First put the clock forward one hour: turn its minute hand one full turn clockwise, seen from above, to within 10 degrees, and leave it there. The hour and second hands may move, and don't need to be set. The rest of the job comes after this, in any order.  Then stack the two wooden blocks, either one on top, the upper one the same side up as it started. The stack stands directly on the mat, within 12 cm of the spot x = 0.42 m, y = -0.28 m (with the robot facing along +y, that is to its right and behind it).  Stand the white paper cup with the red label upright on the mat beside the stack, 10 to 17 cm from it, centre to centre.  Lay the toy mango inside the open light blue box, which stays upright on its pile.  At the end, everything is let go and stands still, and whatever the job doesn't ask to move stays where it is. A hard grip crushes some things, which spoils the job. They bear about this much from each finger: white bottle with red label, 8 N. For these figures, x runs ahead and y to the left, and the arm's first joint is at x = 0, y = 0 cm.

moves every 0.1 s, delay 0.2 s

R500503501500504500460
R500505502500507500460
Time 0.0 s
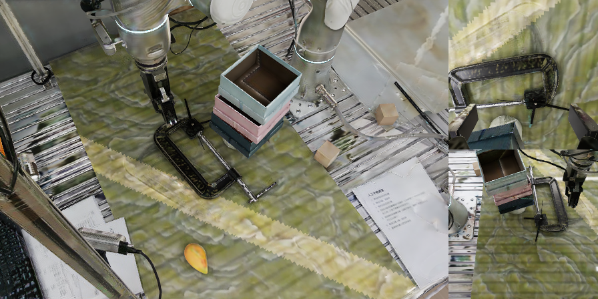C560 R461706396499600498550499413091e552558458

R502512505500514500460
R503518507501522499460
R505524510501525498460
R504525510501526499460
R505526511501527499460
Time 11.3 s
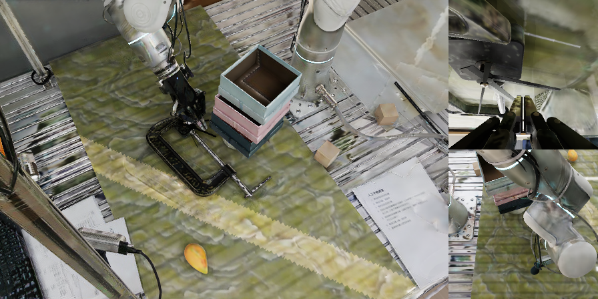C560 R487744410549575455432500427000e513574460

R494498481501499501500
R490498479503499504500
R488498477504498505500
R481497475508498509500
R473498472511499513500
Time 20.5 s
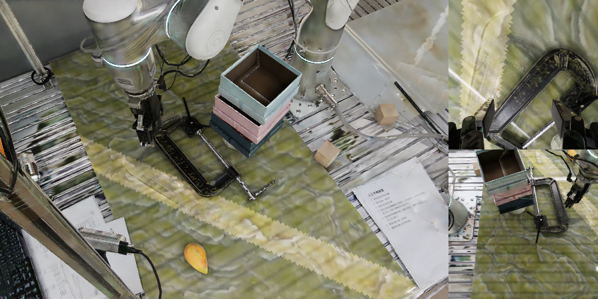C560 R456722388504600499476500403068e537563444

R526504433499511498500
R523504432499511498500
R523504431498511498500
R520504430498512498500
R520504430498512498500
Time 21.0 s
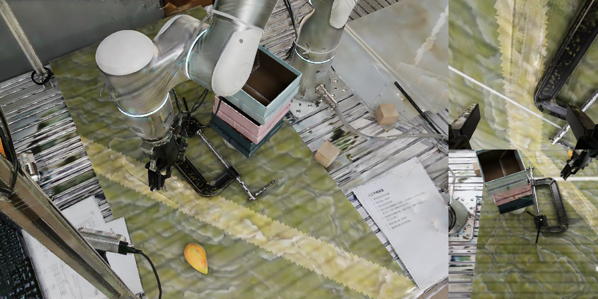C560 R469724360508600497456501410088e536566434

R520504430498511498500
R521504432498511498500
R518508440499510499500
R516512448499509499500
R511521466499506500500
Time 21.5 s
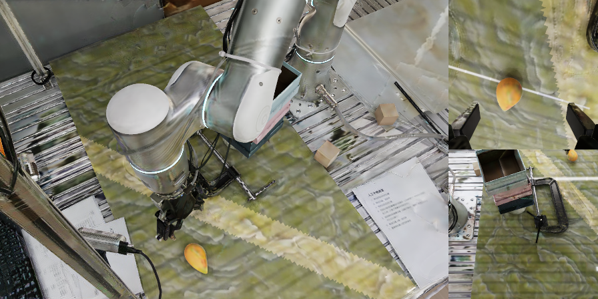C560 R480726325510599491433500426088e534573418

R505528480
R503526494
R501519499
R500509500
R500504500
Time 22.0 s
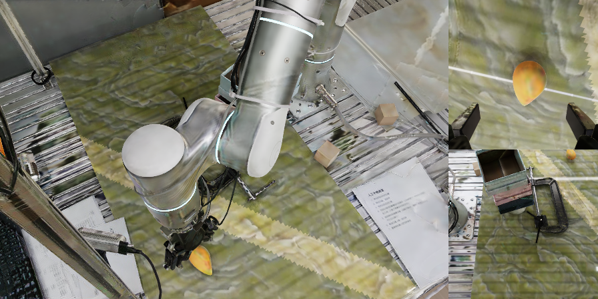C560 R485735313510599489428500430088e533580408

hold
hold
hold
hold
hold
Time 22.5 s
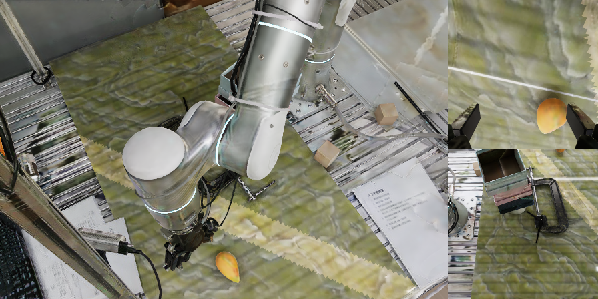C560 R484737313510599489428500431088e533580407

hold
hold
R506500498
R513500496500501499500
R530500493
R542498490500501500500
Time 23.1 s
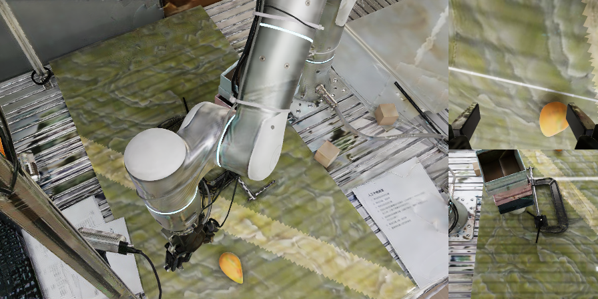C560 R485737313510599489428500431088e533581407

R548498489
R546500491500500500500
R531500495
R520500498
R508499499
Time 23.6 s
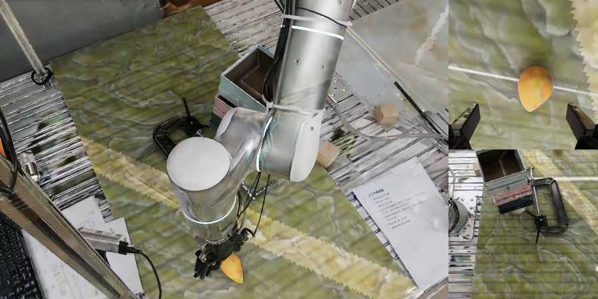C560 R503737308510599489425500433088e540578406

R503499500
R500498500
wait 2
R500505500
R500512500
R501523501
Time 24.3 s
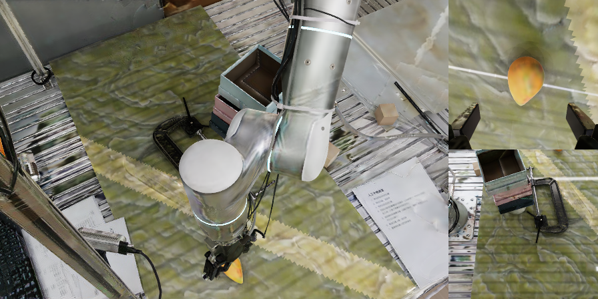C560 R507737307510599489426500433088e542578405

R502531503
R502528504
R501522505
R500510502501500500460
R500504501501500500460
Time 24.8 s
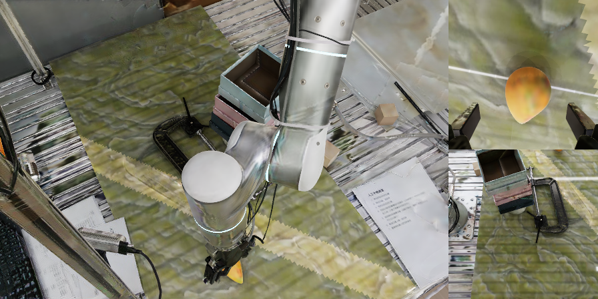C560 R507747307510599489426500433088e541582401

R500500500500500500460
R500500500500500500460
R500501500500500500460
R500501500500500500460
R500501501500500500460
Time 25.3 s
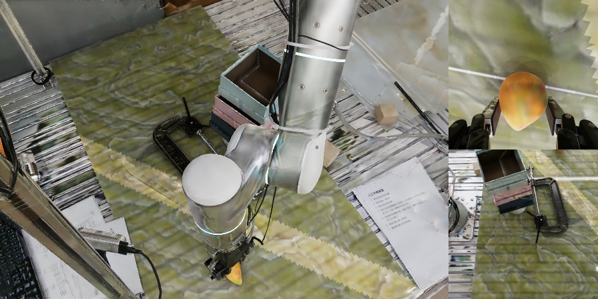C560 R507749307510599489426500433049e540583400

R500501501500500500460
hold
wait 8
R500494501
R500488501
R500472503
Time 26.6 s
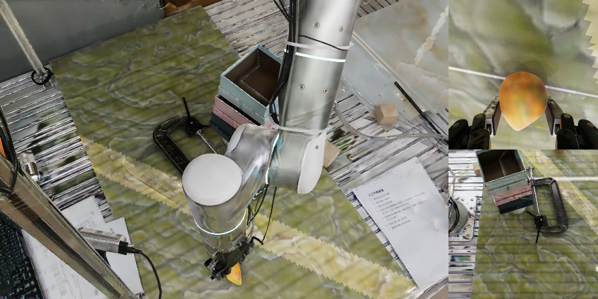C560 R507749307510599489426500433048e540583400

R499458503499499500490
R500445513499494501490
R501439522499491502490
R505438532499489502490
R507439538500488502490
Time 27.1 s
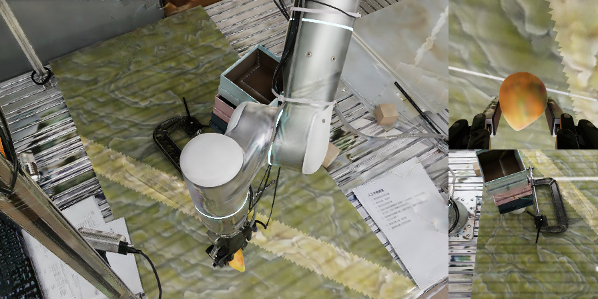C560 R508734314511599492430502429048e543574411

R508440543500489502490
R508440541499488502490
R507440542499488503490
R506440542499488503490
R507439541499488503490
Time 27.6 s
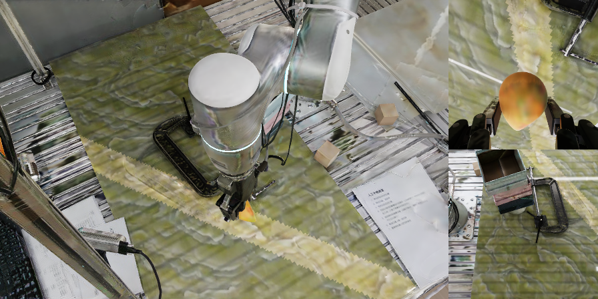C560 R512707335510599496448502415048e552561438

R507439540499488503490
R507439541499488503490
R506441541499489503490
R506450547498488503490
R508458553498487504490
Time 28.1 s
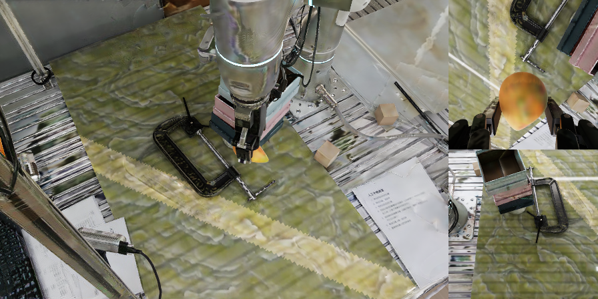C560 R517680358507600500469502405048e564557467

R510476563499488504490
R512489566499488503490
R512498566500490503490
R510499562499492503490
R508500551499493502490
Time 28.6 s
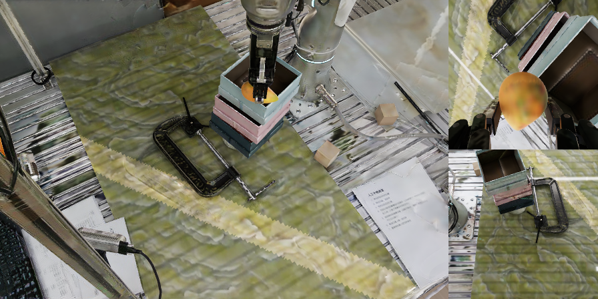C560 R521668387503600501493501400048e579563494

R506501540499495502490
R503504524499497501490
R501506513499498501490
R500503505
hold
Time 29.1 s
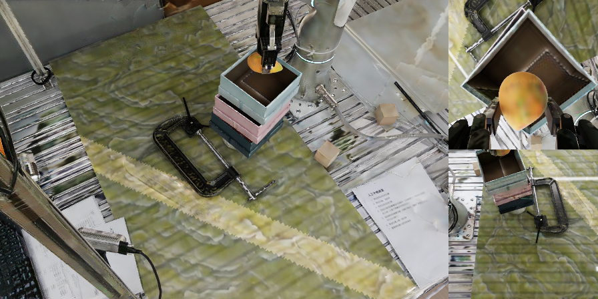C560 R525669407500600501504501400048e591573512

R498497499
R498497499
R499498499
R499498499
R498497499
R498497498
R498497498
R498497498
R499497498
R499497498
R499497499
R499498499
R499498499
R499498499
R499498499
R499498499
R499498499
R499498499
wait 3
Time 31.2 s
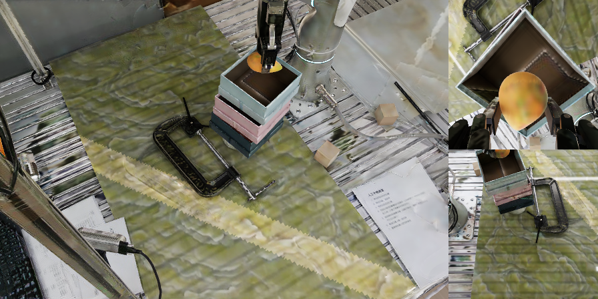C560 R525670408500600500504500400048e592574514

hold
R500506500
R500511500500499500490
R502524502
R502534503501498500490
R504541505
R504544506
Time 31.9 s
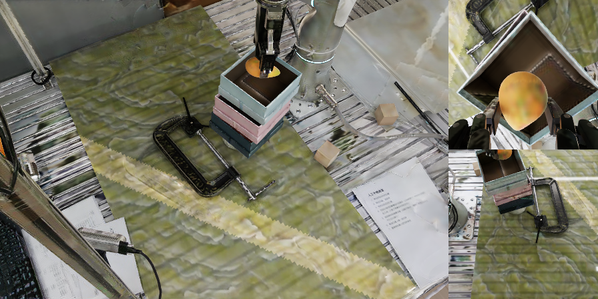C560 R524674406499600498505499400048e592574513

R504538506
R504533507
R503523505e503495490
R503518505e505495489
R501510504
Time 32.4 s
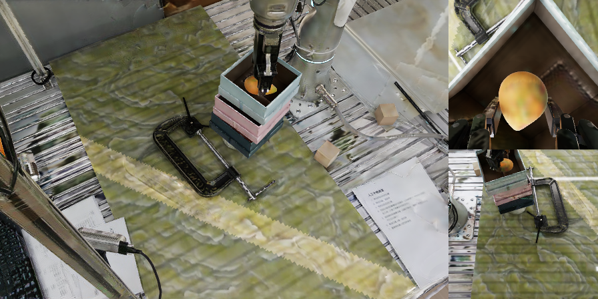C560 R524690407499600499506499400048e591572511

R501505503
R501502501
R501501500
R501501500
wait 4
R501501500500500499514
R501500500500500499514
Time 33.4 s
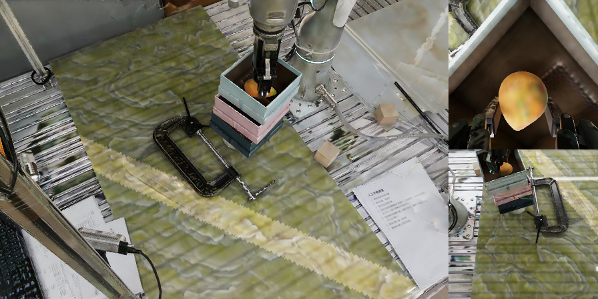C560 R524693408499600500506500400048e592571509

R500500501500500500514
R500500501500500500511
hold
hold
hold
